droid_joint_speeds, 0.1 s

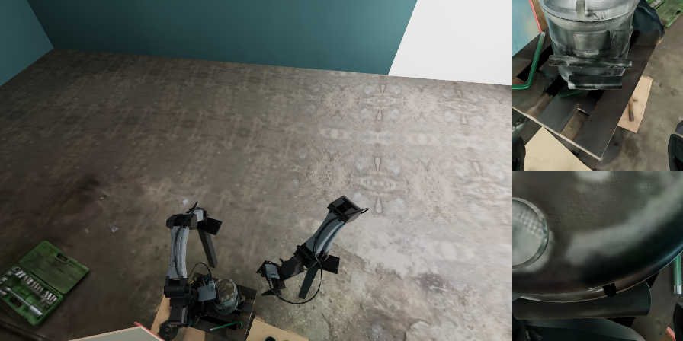R joints 21 128 109 -75 -24 -102, 364 -98 91, -22 36 -91, 85 53 0, 93. L joints -32 63 15 15 22 13, 221 99 100, 46 -72 -52, -84 -54 1, 93. Camera 619 210 1324, -62 -21 -76, -32 95 0

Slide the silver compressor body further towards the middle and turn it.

[-0.01, 0.00, 0.00, -0.01, 0.00, -0.01, 0.05, 0.00, 0.00, 0.00, 0.01, 0.00, 0.00, 0.05]
